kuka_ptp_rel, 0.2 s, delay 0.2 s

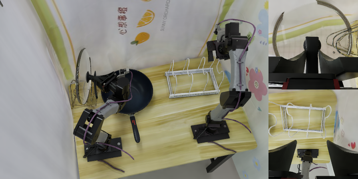R joints -11 85 111 -87 -5 -10, 275 -357 308, 49 0 -87, 0 -100 0, 87. L joints -38 72 32 33 -76 85, 299 294 237, 79 61 -3, -4 1 -100, 35. Camera -446 211 1362, 50 -8 -86, -17 -99 0

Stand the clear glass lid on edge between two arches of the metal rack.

L: PTP_REL {A1 0.02, A2 4.87, A3 -2.95, A4 5.72, A5 1.77, A6 -0.67}
L: GRIP(0.0)
